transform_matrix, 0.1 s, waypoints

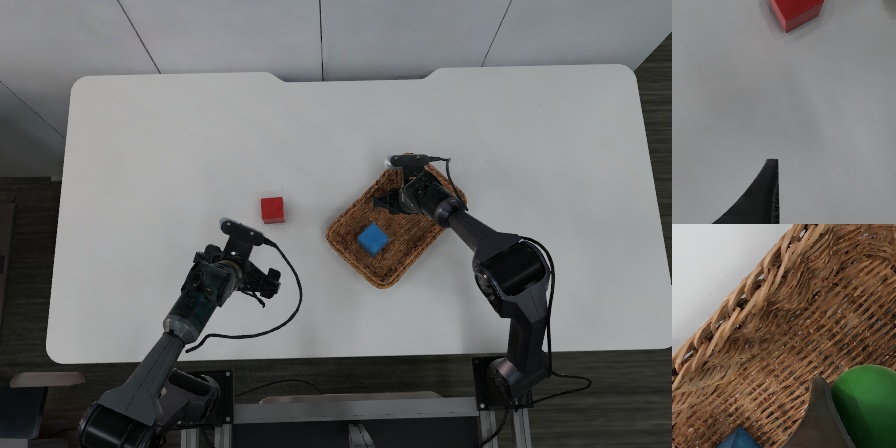R 380 -142 70, 19 1 -98, 0 -100 -1, 43. L 230 198 191, 29 -13 -95, -41 -91 -1, 98. Camera 5 36 1336, 26 -1 -97, -6 -100 0
right matrix: 0.981 -0.005 0.192 0.380 -0.007 -1.000 0.010 -0.142 0.192 -0.011 -0.981 0.070; gripper: 0.043
left matrix: 0.863 -0.414 0.291 0.230 -0.394 -0.910 -0.126 0.198 0.317 -0.006 -0.948 0.191; gripper: 0.098

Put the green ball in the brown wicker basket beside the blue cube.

right matrix: 0.984 -0.001 0.181 0.376 -0.001 -1.000 0.004 -0.145 0.181 -0.004 -0.984 0.045; gripper: 0.020
left matrix: 0.859 -0.425 0.284 0.231 -0.406 -0.905 -0.124 0.199 0.310 -0.009 -0.951 0.192; gripper: 0.099
